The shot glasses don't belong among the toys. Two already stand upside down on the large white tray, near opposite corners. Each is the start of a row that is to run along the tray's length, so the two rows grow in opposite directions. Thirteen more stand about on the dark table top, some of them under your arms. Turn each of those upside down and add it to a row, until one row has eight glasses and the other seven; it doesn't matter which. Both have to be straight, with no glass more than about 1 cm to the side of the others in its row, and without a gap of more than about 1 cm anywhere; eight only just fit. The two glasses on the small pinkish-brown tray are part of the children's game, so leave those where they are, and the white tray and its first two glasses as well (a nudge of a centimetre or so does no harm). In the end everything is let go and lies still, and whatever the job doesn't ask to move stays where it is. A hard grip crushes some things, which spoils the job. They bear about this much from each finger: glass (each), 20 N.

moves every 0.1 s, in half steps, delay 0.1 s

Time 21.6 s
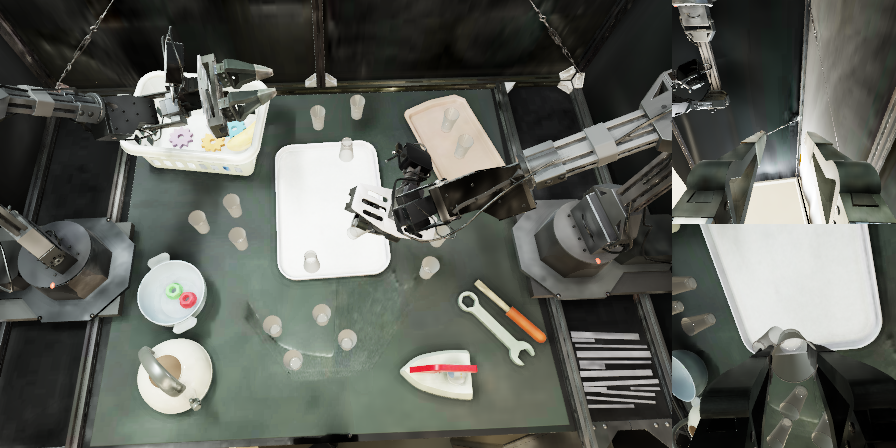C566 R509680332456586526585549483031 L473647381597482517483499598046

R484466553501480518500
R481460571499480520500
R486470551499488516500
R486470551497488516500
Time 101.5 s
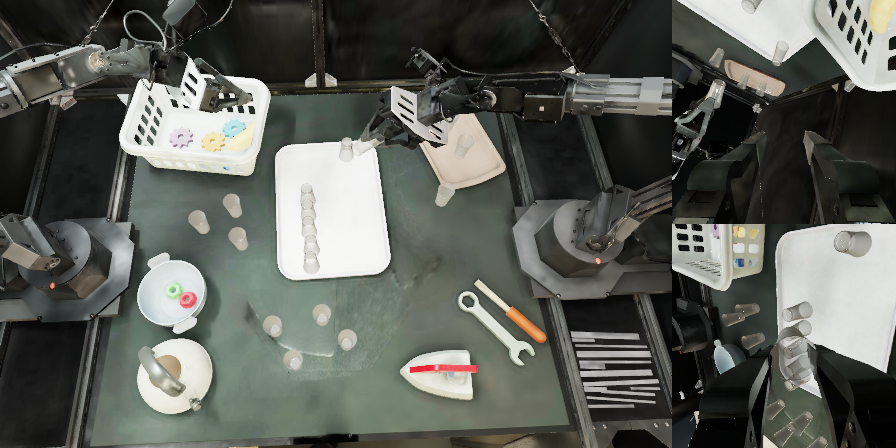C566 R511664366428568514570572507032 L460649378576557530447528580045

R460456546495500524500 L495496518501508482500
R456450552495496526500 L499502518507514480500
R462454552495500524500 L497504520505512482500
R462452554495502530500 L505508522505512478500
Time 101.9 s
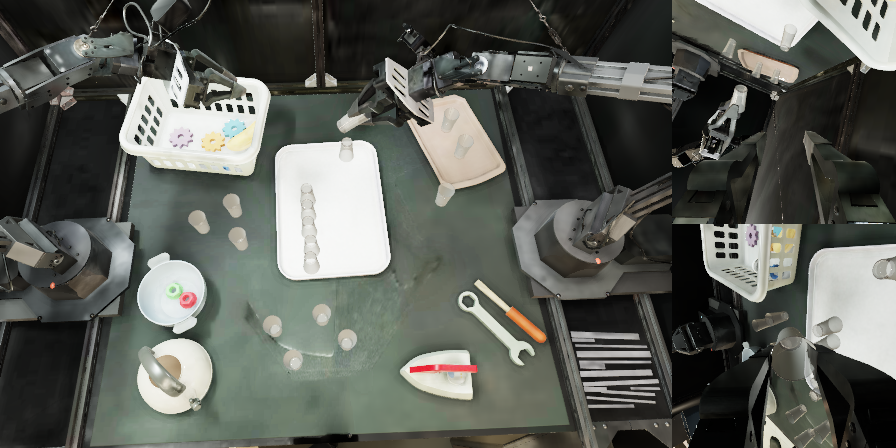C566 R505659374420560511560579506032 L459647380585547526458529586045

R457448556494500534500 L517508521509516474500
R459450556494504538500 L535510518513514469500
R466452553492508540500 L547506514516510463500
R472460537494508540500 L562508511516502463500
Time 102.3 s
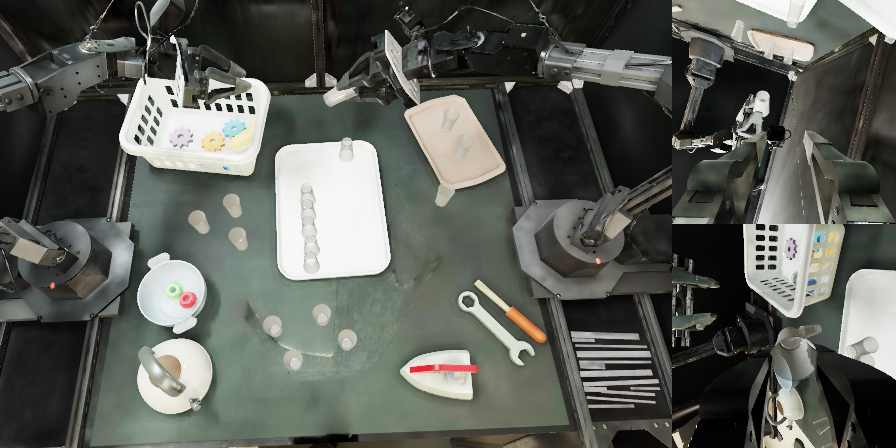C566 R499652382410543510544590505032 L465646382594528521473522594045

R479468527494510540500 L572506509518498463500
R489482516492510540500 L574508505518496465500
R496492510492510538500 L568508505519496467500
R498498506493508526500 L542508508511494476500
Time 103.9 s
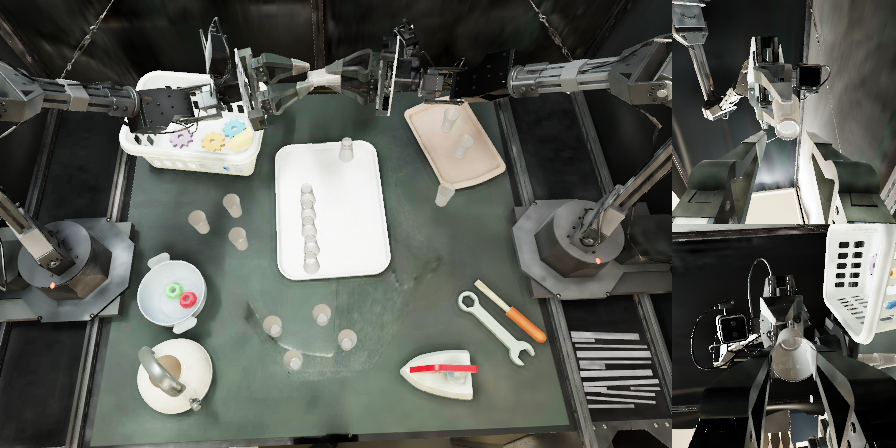C566 R494650386401503515503600499032 L489647385597483518482500598045

R488484493 L506500502
R490486496 L504502502
R488486495 L504502504
R490486496
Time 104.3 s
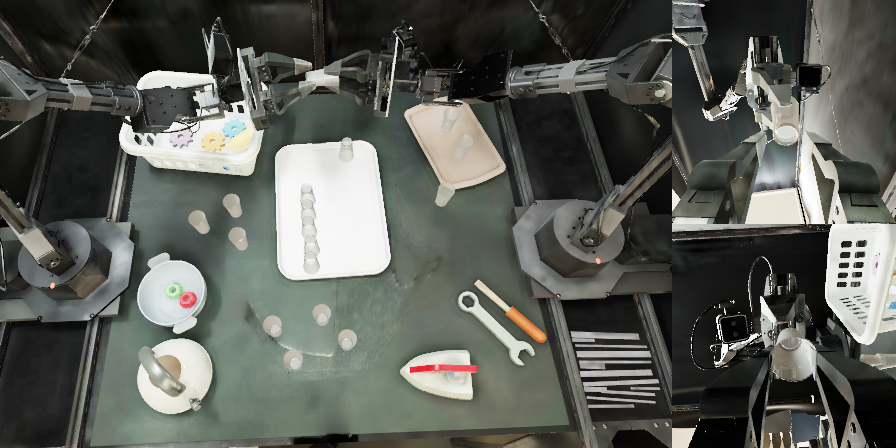C566 R493650386401502515502600500032 L490647385597483517482500598045

R492490494
R496494498
hold
hold
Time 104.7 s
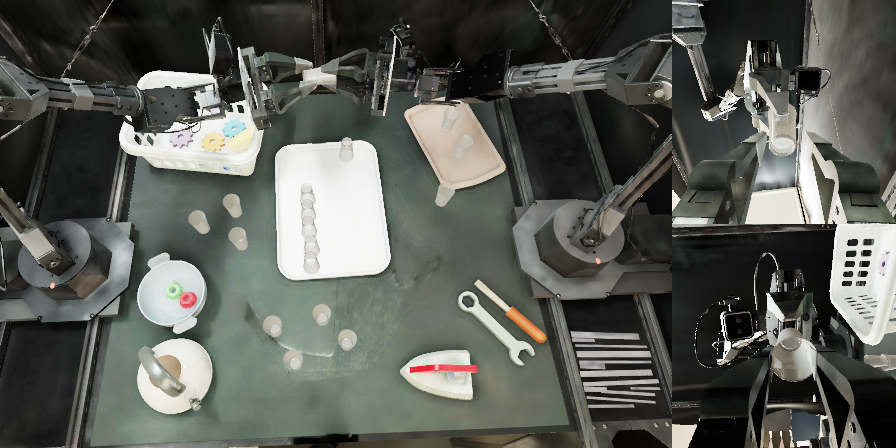C566 R492648385401500514501600501032 L490647385597483518482500598045

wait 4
L500500500500500500495
L498498500500500498495
L500500500502500500490
L500500500500500500490
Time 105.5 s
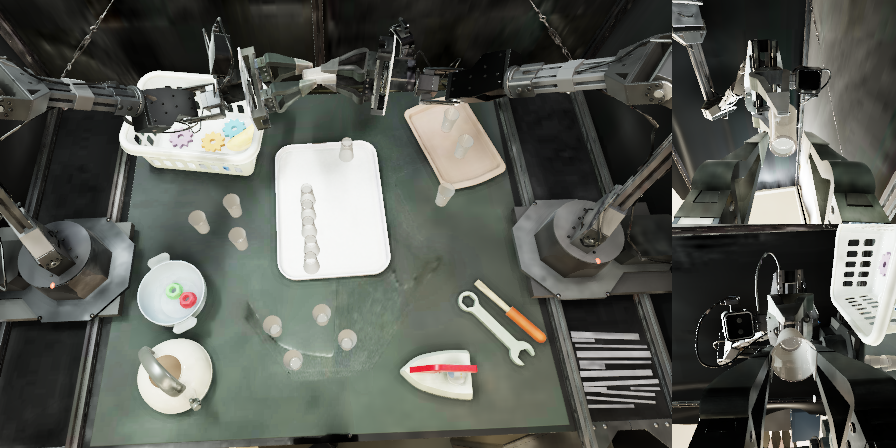C566 R492648385401500514500600501032 L490647385597482517482499598037

L500500500500500500490
L500502500500500500490
L500502500500500500490
L498500502500500500490
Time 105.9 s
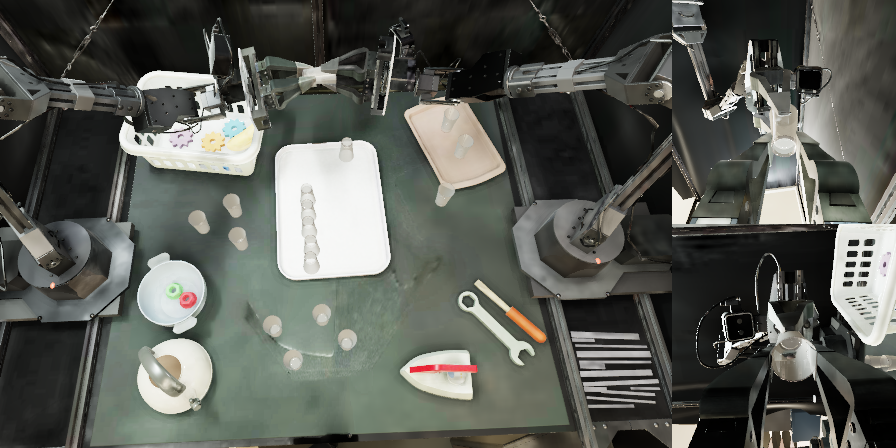C566 R492648385401500514500600501032 L490647385597482517482499598025

L498500502500500500490
L500500500500500500495
L500500500500500500495
L500500500500500500495
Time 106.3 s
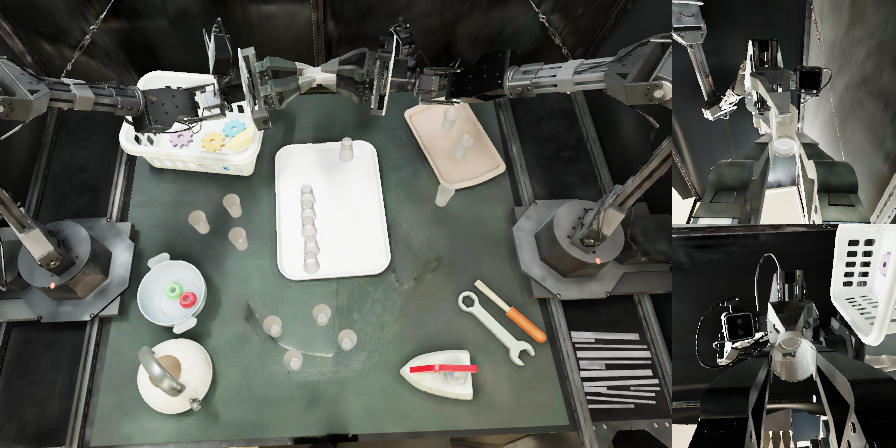C566 R492648385401500514500600501032 L490647385597482517482499598025

L498500502500500500505
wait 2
R500500500498500500521
R502500500500500500521
R518500503500500496513 L474500497494496504500
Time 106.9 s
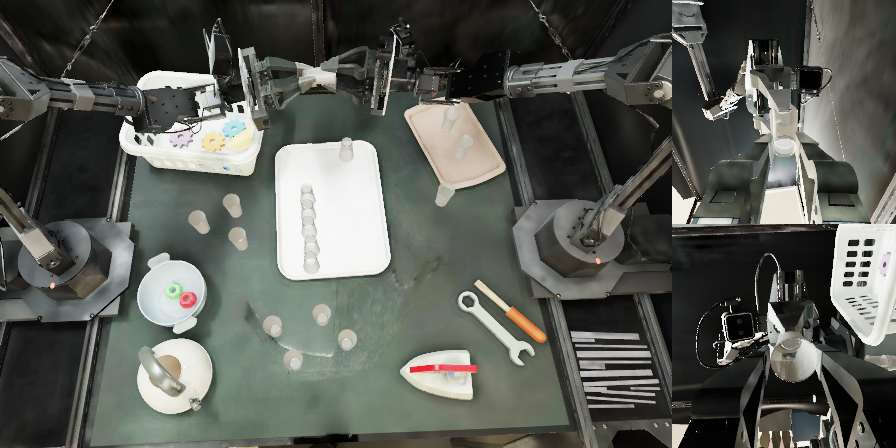C566 R492648385401500514500600501050 L490647385597482517483499598025

R536500506500500492500 L452502494490492508500
R540500506503500484500 L444496496481488515500
R538506506505502474500 L448498498473488523500
R534510498507500470500 L446498498471494527500
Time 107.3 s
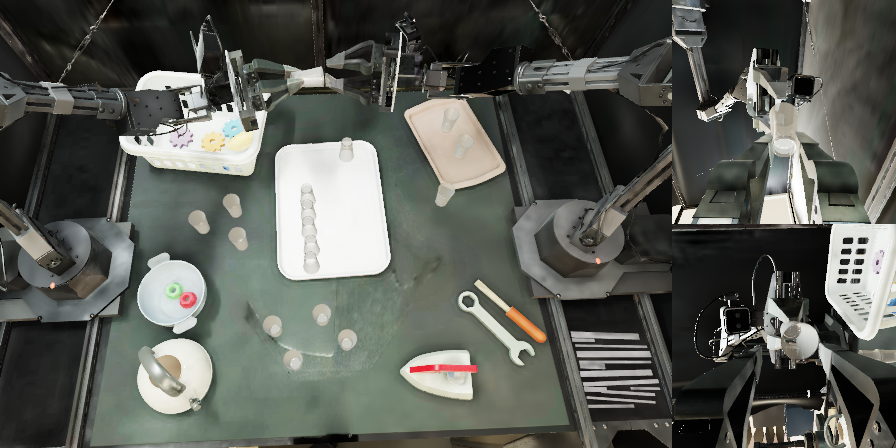C566 R496648385401508513508600503051 L483647384597493523478509597025

R532510493507500468500 L438502499471498531500
R534508494508502466500 L430506503473498533500
R536504494509502468500 L426506501476500535500
R540504490511500468500 L426506501478498537500
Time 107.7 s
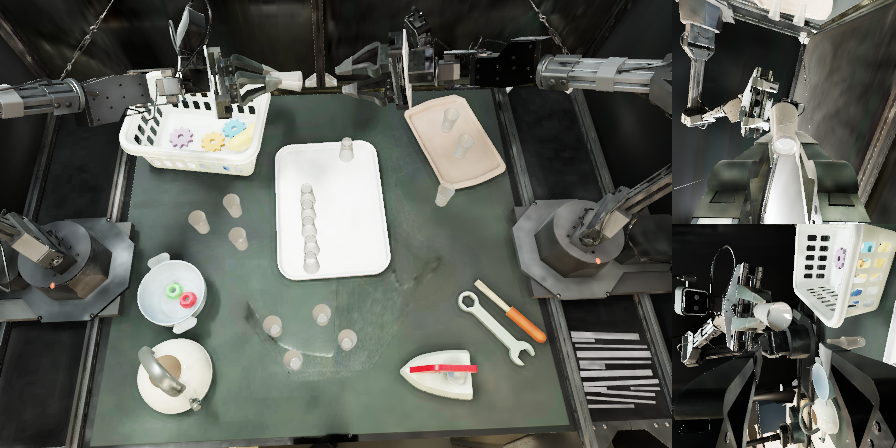C566 R501650382404527512528596505051 L473648383597515521476526594025

R543508486513500469500 L430502501482494537500
R547512482513500469500 L440502505486486537500
R549518476513498469500 L450504504486482535500
R555528470513496469500 L466508502489476532500
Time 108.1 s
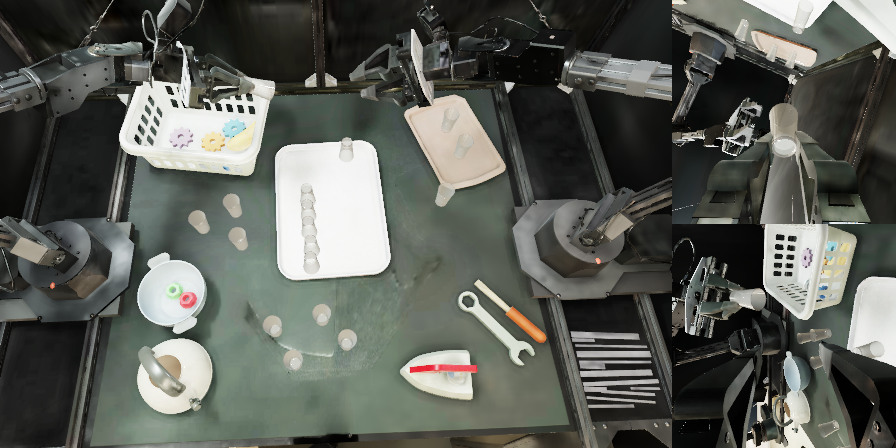C566 R509650379410542513544589511051 L462650382589540521464534587025

R561540471511498466500 L478512499491474530500
R566548467509498466500 L492516496493474528500
R568552465509498466500 L500518494495474524500
R568556465509498466500 L506518496497476522500
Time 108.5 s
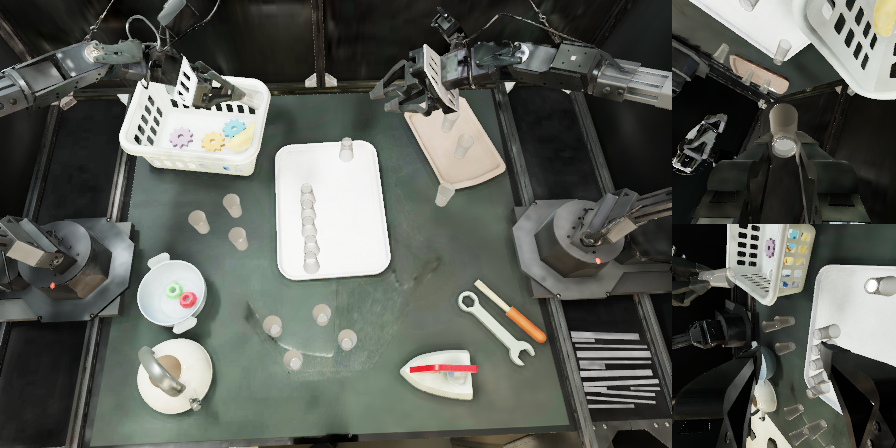C566 R519655373419557515559579516051 L459655380575559530443537573025

R568558465509498466500 L510516496499478518500
R545544478507498476500 L510508502503488512500
R545544478507498476500 L516512501503488512500
R555552474507500472500 L518518501497482514500
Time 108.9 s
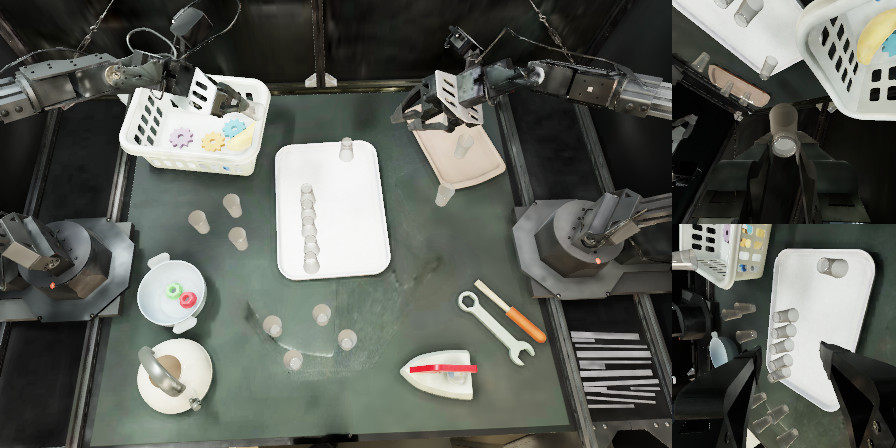C566 R528661368429568516570568520051 L459659379565567536430533563025

R541542480505500480500 L520512497500490510500
R543544478505498478500 L524516495499488512500
R553552474505500472500 L528524495495478514500
R559558471507500468500 L541532488491474518500
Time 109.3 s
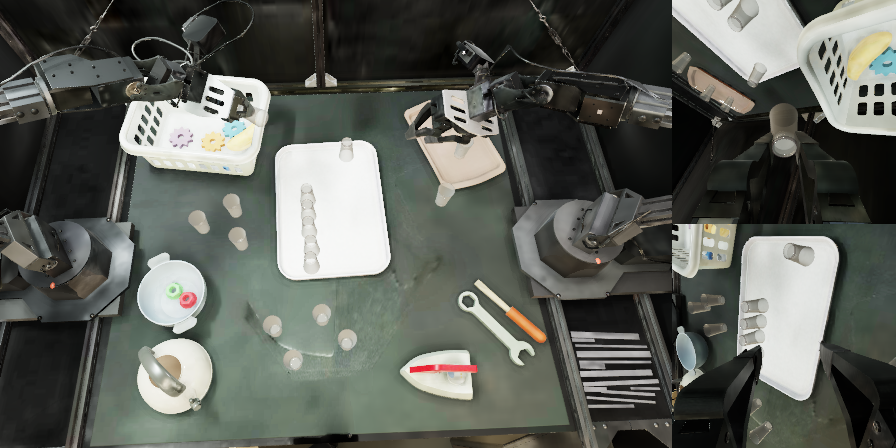C566 R536667363439577518579558522051 L462664377553575540420531551025

R557560471509498466500 L547534484489474520500
R553562474508498466500 L549536486487472519500
R551562476508496466500 L553538486487472519500
R547560478508498466500 L555540486485472519500
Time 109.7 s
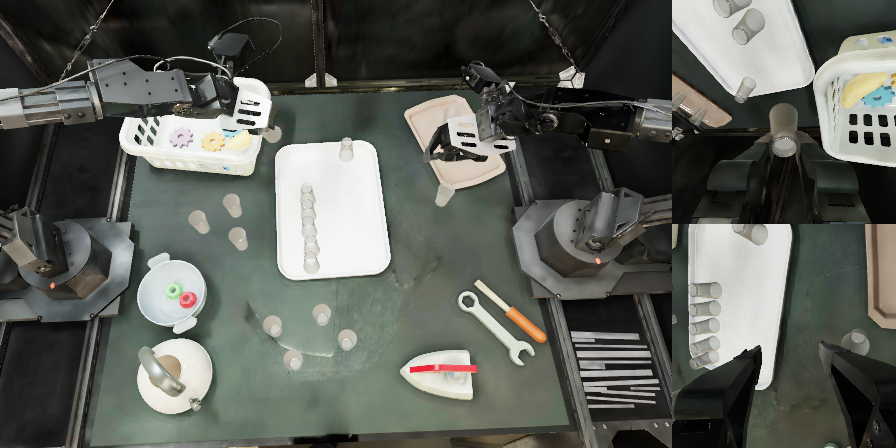C566 R545676358454586521588541526051 L469671374535585540408524531025

R543560480509498466500 L555542484483474519500
R537560484508498466500 L553542484481474519500
R533558487508498466500 L549540486479474517500
R524544493505498474500 L536526490485484511500
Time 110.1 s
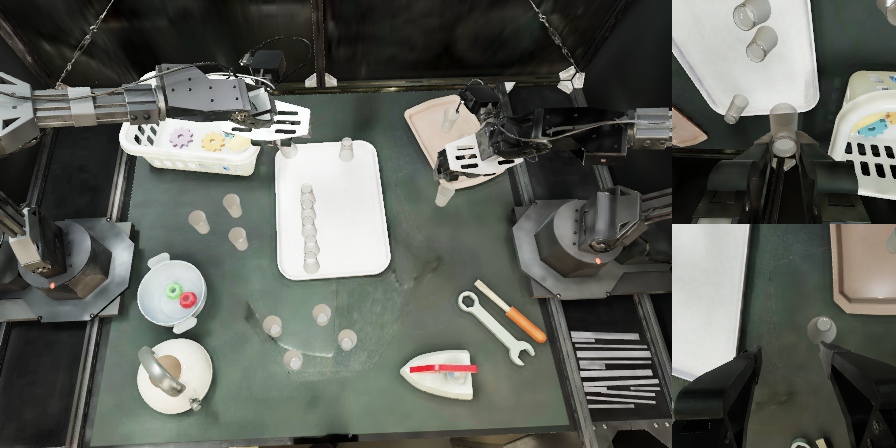C566 R551683355469592525593524528052 L477680371516593533401513511025

R520538495505498478500 L530522493488486509500
R518536495505500478500 L528520495488486509500
R516532495503500478500 L528520493488486507500
R512524497503500484500 L520514495492490506500
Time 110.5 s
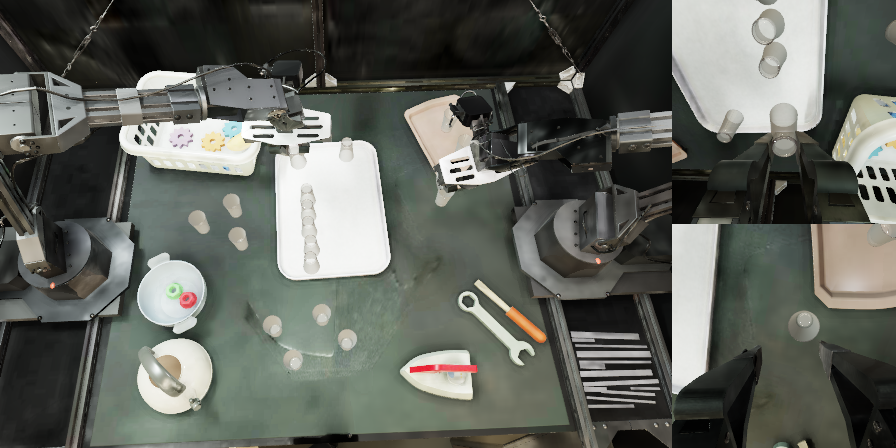C566 R553688354480594527595511530052 L481685370506597525400506501025

R506520500503502488500 L516510497494492504500
R500516500502500492500 L514506501494494502500
R500516500502500492500 L512508501494494502500
R500516502502502492500 L510508502496494502500
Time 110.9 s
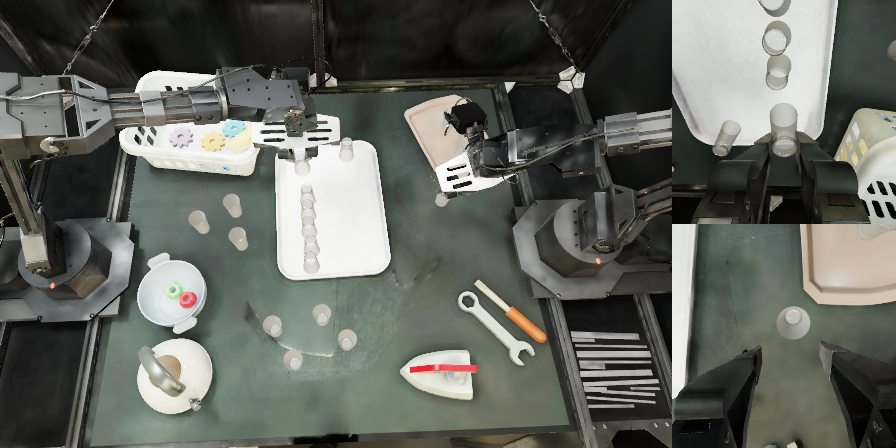C566 R555691354486595528595505531052 L482688368501598520400502497025

R498514500502502494500 L508508504496494502500
R500516500502502492500 L508508506496492502500
R498510502 L506502508498494500500
R500508502 L506496508
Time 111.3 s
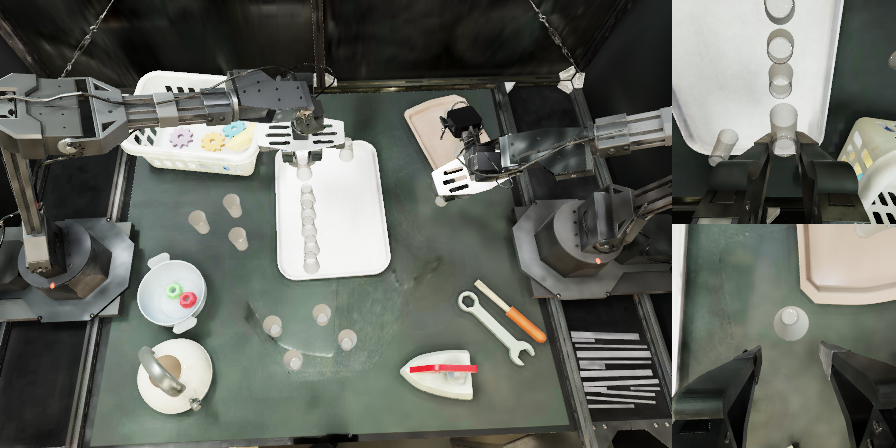C566 R555692353490595529595501531052 L483691368497599516400499494025

R500506502 L506494508
R498504502 L504492508
R500506500 L504494508
R498506500 L504494508
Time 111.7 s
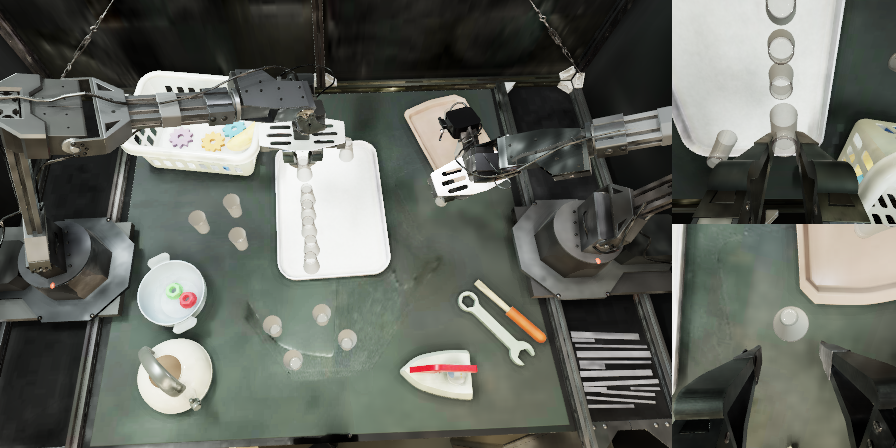C566 R555692354490595529595500530052 L483691368498599516400499493025

R498504500 L502494506
L502494504
L502496502
L500494502
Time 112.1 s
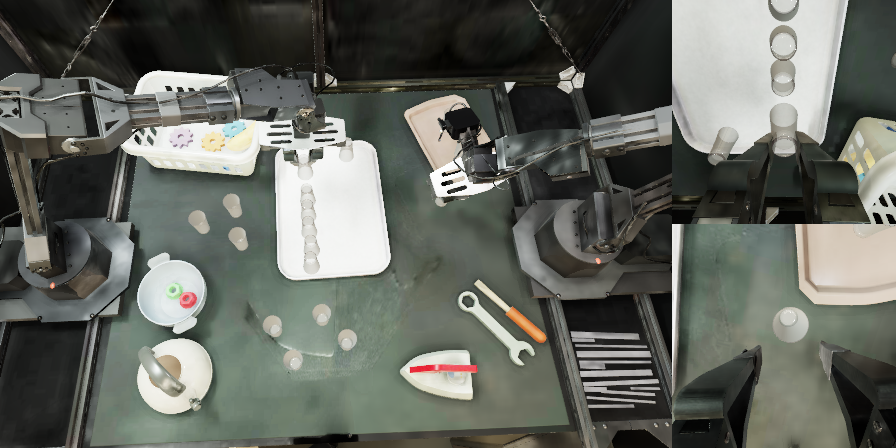C566 R555693354491595529595500530052 L484690369499598517400500493025

L500496500
L500496498
hold
L500496500
L500496500
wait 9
R500508502 L500528500
R500514506 L502550502
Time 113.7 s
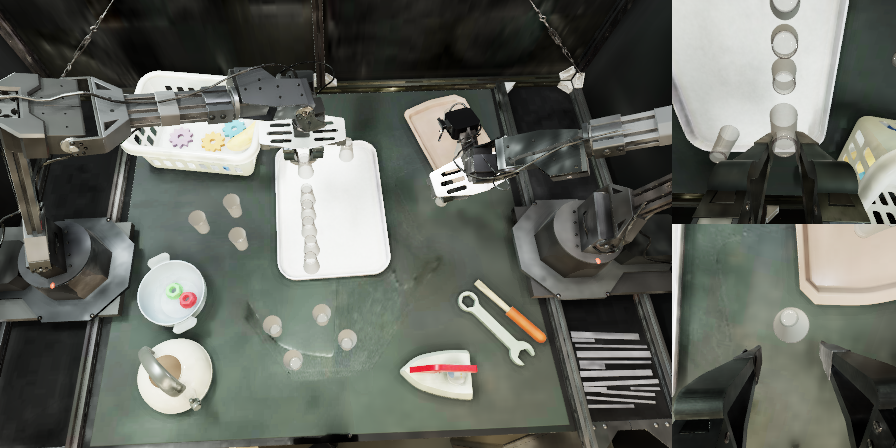C566 R554693354490595529595500530052 L484690369499598518400501492025

R500512504 L500550502
R504520506 L496554502
R506526510 L494558498
R505530512 L492552500
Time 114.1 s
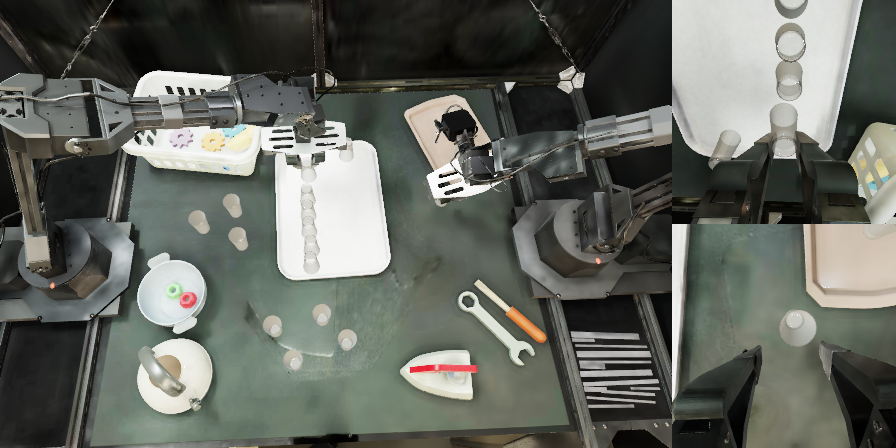C566 R553696354489595529595501531052 L485696369501598518400503493025

R507532514 L492542500
R508524510 L492534500
R508522510 L494528498
R508522508 L494526496
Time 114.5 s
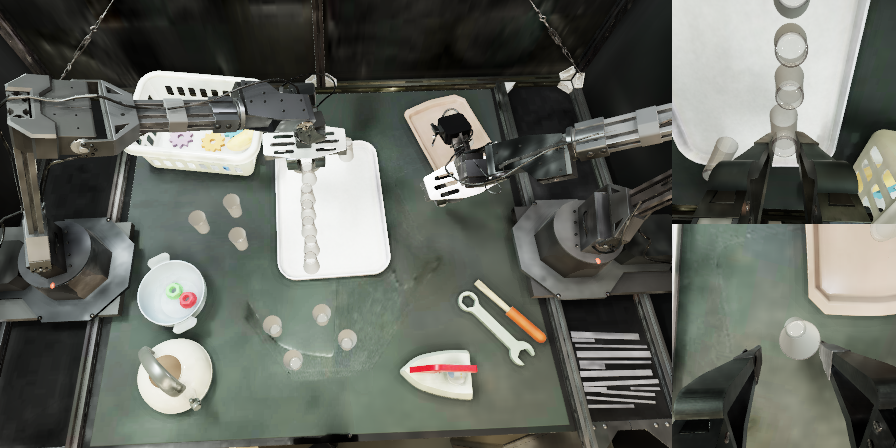C566 R553699355489595529595501531052 L485698369501598518400503492025

R508522508 L492524496
R508518508 L492524496
R508518508 L494524492
R510518508 L494524492
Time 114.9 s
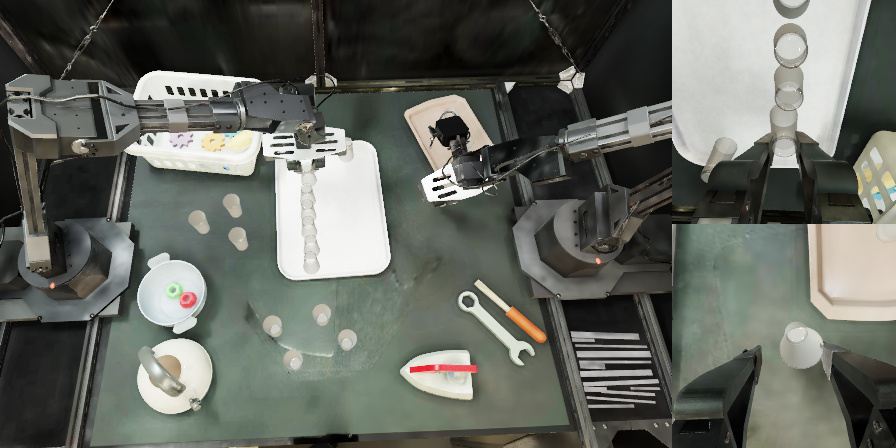C566 R552702356489595529595501531052 L485699369501598518400502492025

R510520508 L494524490
R510514508 L494524492
R510510506 L494524494
R510506504 L494524494498502506500
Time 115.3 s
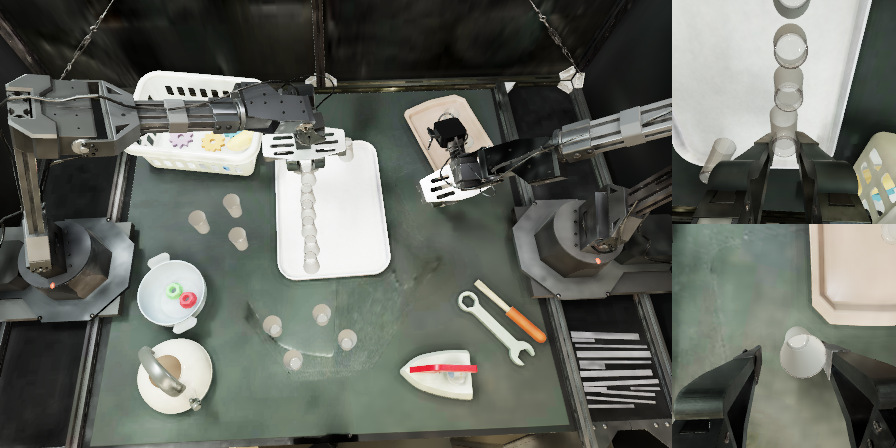C566 R552704357489595529595501531052 L484699369501598518400502492025

R510506502 L494524492498502506500
R510506504 L496518492
R510506502 L498510494
R508504502 L500504496
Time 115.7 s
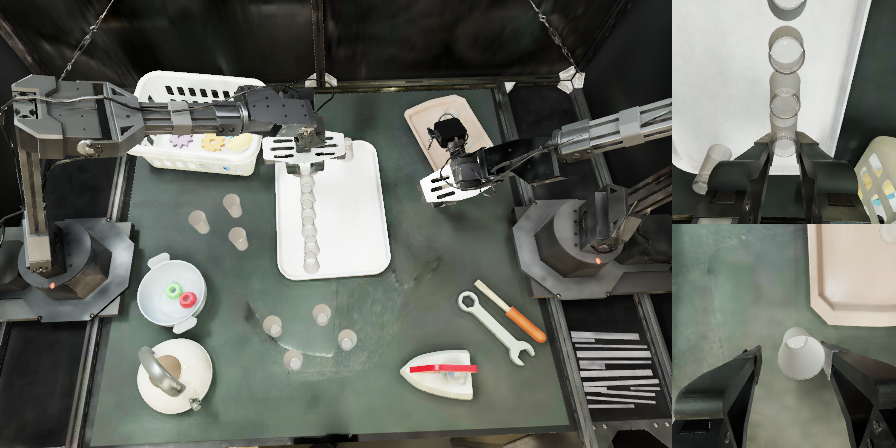C566 R553704357490595529595500531052 L484701368499598517400500492025

R506502502
hold
hold
hold
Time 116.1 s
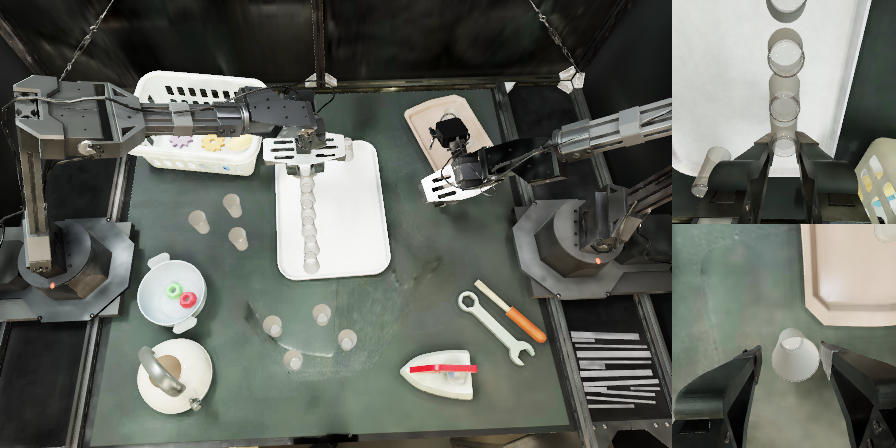C566 R554705357491595529595500530052 L484702368499598517400500492025

hold
R500500500500498500495 L500500500500500500521
R498498500500498502495 L498500500500500500521
R500498500500498502490 L500500500500500500513
R498498500500498502490
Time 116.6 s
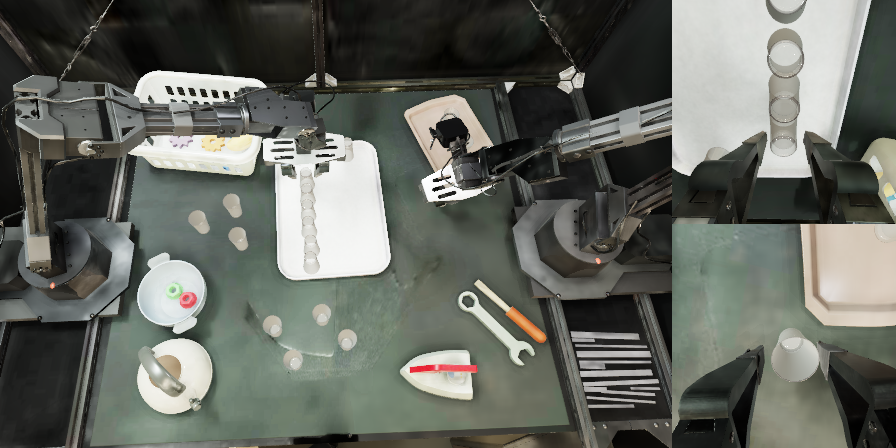C566 R554705357490595529595501530044 L484702368498598517400500492045

R500500500500500500490
R500500498500500500490
R500500498500500500490
R500500498500500500490
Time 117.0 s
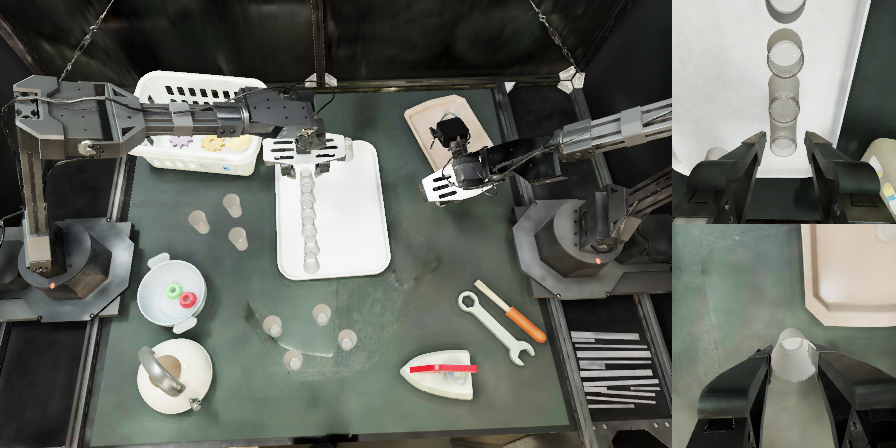C566 R554705357490595529595501530032 L484702368498598517400500492046

R500500500500500500490
R500500500500500500495
R500500498500500500495
R498488500500500506495 L500472500506506494500
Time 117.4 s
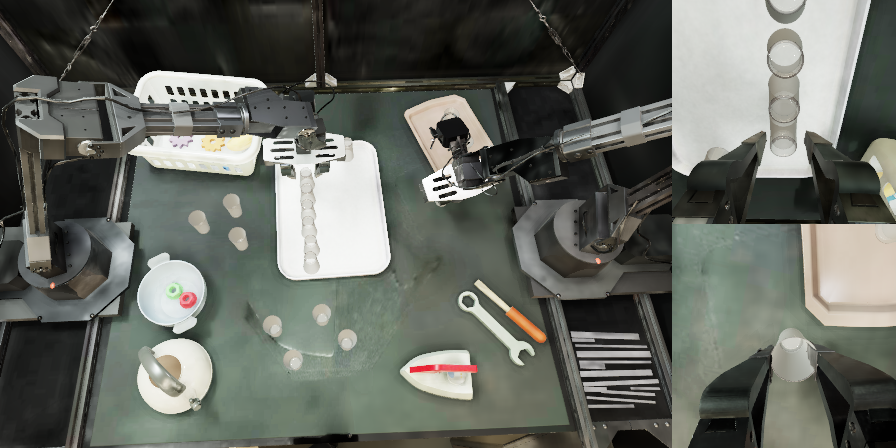C566 R554705357490595529595501530032 L484702368498598517400500492046

R496474500497500512505 L502442500512512491500
R492464502495500520500 L500416504521520483500
R488462505493502528500 L496404506527524477500
R481456511493504530500 L486404507529528475500
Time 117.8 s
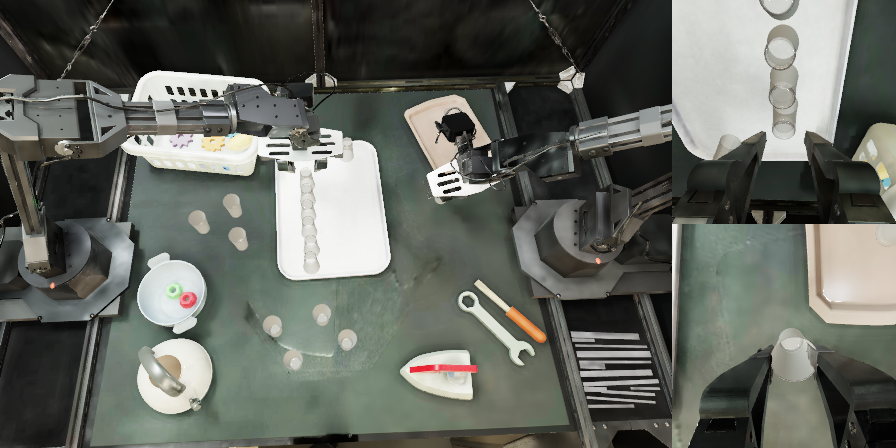C566 R552699357480594527595512531032 L484692368508596526400508502046

R477452513493504532500 L476406509529530477500
R473446515493504532500 L465410516527532477500
R467442517491504532500 L459416518525532479500
R461440518491504532500 L453420522525532479500
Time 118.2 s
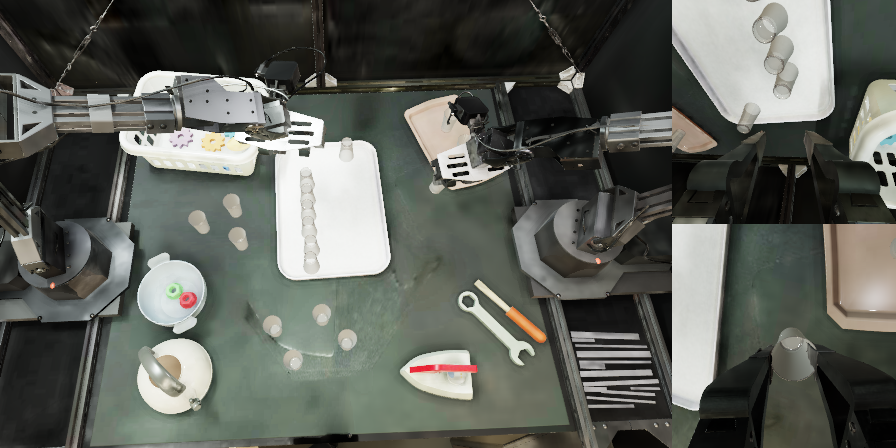C566 R549691359464590523591529529032 L479677369527589537405519524046

R451434524492504536500 L447422530525530479500
R441430527492504536500 L445426532523532479500
R436426533492506538500 L447426532521532477500
R432426535492506536500 L449434530519530477500
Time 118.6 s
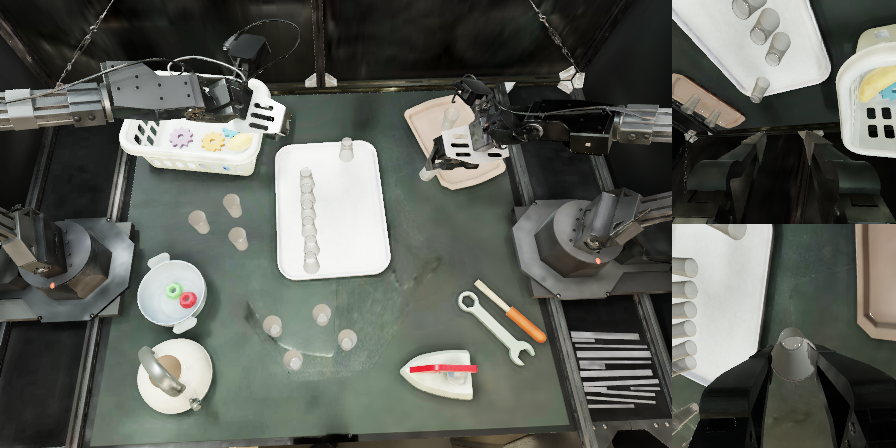C566 R542681362448583519584547526032 L471664373547579541416525548046

R430426537492506536500 L451440528517530477500
R428428539494506536500 L459452526515526479500
R430430539492506534500 L465460524511522478500
R449446532495504526500 L479478519505512484500
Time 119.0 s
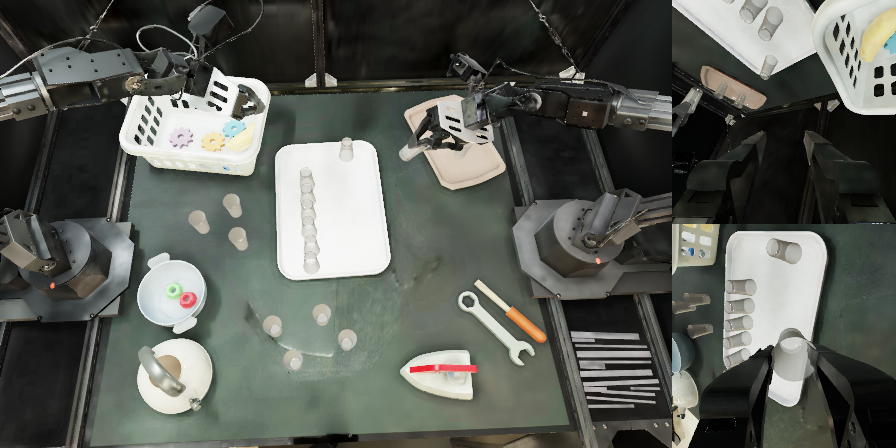C566 R532671367433573516574563522032 L463654377564568537431528567046

R448444534497504526500 L483482517505510484500
R442440537497504528500 L483482515507516484500
R453450532497504522500 L485486515505510486500
R450448534495504524500 L485488519503510484500
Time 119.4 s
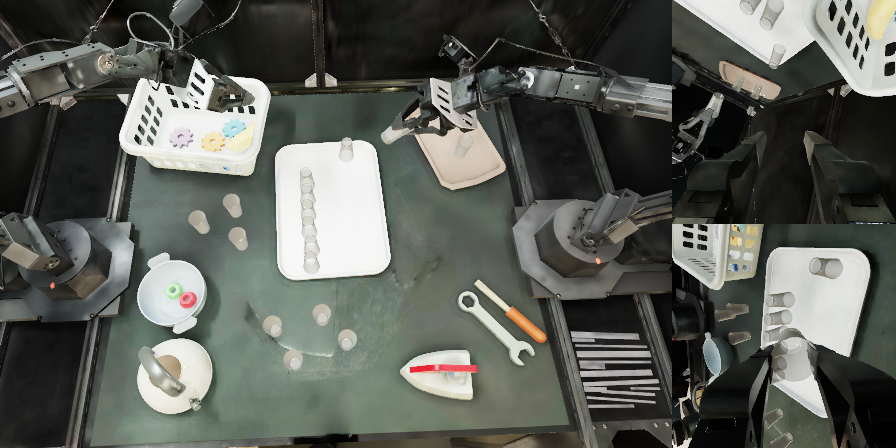C566 R524664371425565514566573519032 L461650379572560533441530575046

R442442535495504528500 L487490515507516482500
R455450530497504524500 L489492518503510486500
R453452532497504524500 L493496518503510482500
R444448536497504528500 L499498514509518476500
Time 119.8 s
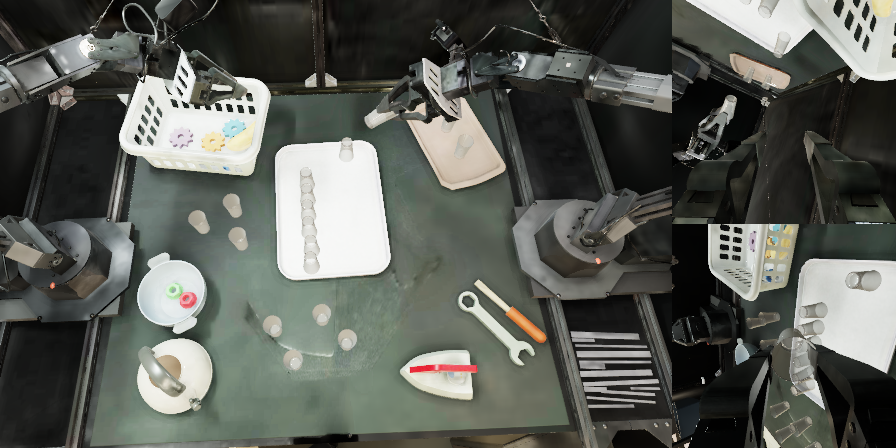C566 R517658374418555513557581516032 L460648380581552527453529583046

R440448541494506534500 L507502518511518470500
R440448541492506536500 L517504519509516466500
R446454538490506536500 L537504516512512464500
R450460534490506536500 L549502514514508463500
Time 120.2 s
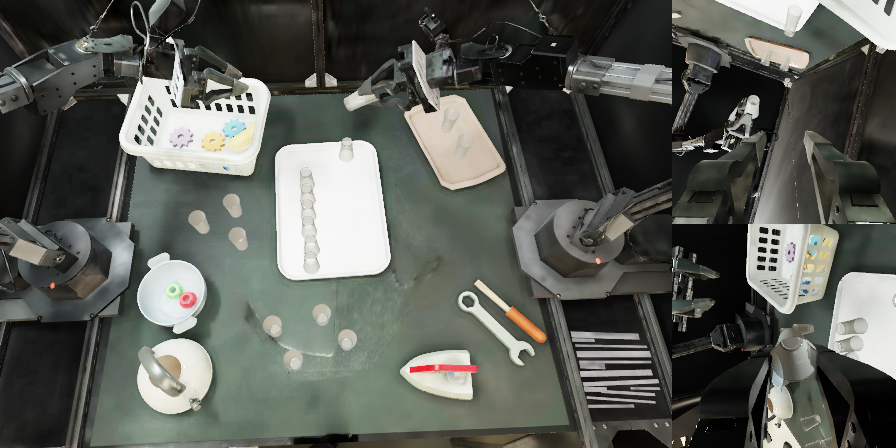C566 R507653379409540512542590511032 L463647381592533521471524593046

R457466530492504536500 L562502511516502463500
R459472528492504536500 L570504507516498463500
R465474528492504536500 L572502505518496465500
R471474525492506536500 L566504507519494467500
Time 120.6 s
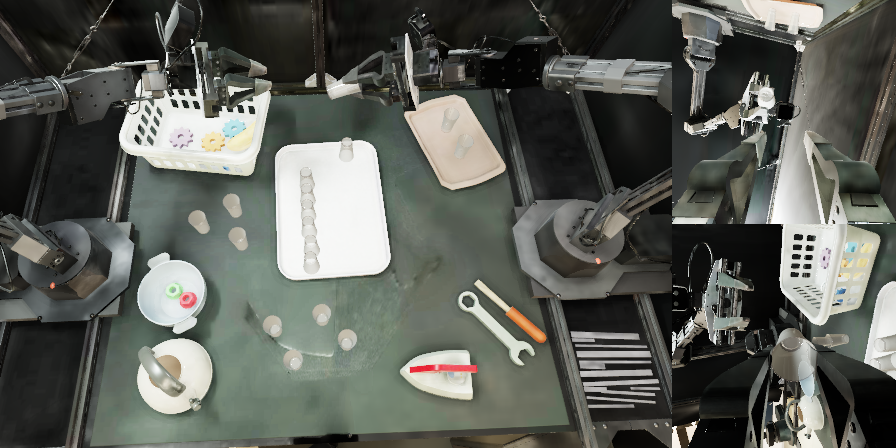C566 R501651382404524512525597506032 L474646383597509522477514596046

R481478519495504526500 L542506508511494476500
R485482515495504526500 L534506508513500477500
R483486511495502526500 L532502509519502477500
R488488509497502522500 L526500509515502481500
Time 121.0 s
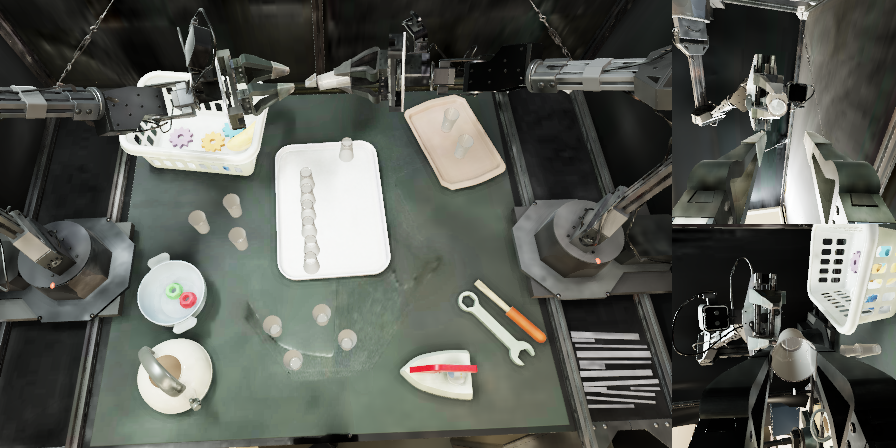C566 R497649385401509513510599502032 L481647383597493522478505597046

R488490505497502514500 L524496509509502486500
R484490499500500510500 L524494511506502490500
R482490499502500508500 L524498511504502494500
R480486495504500508500 L522496509504502494500
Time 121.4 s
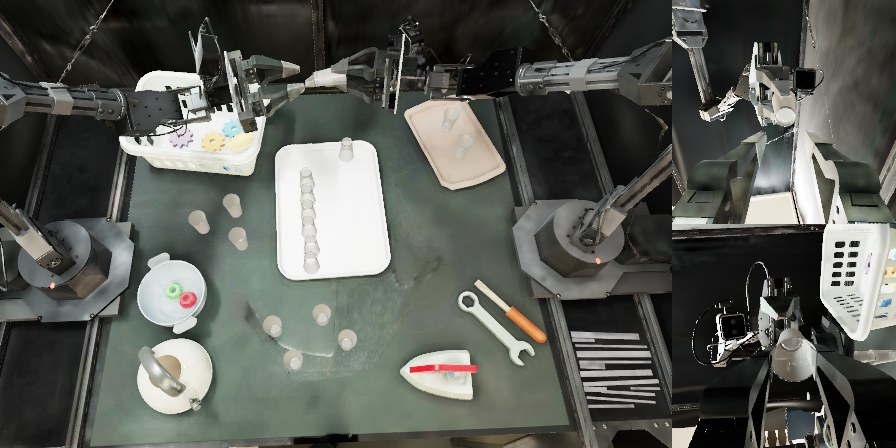C566 R496650386401505514505600499032 L486647383597487520480502598046

R480482495504500508500 L520496509504502494500
R480480495504498508500 L518496509504502494500
R480478495504498508500 L518496509504500494500
R482478497504498508500 L514496507504500494500
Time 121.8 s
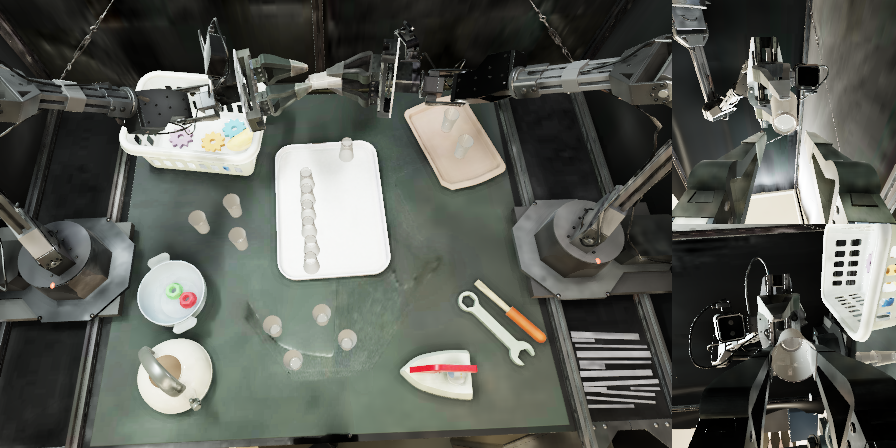C566 R494651385401504515504600498032 L489647384597484518482500598046

R484478497506498508500 L510496506
R488478495506498506500 L504496506
R490478498506500506500 L502496506
R490480498506498504500 L502498506
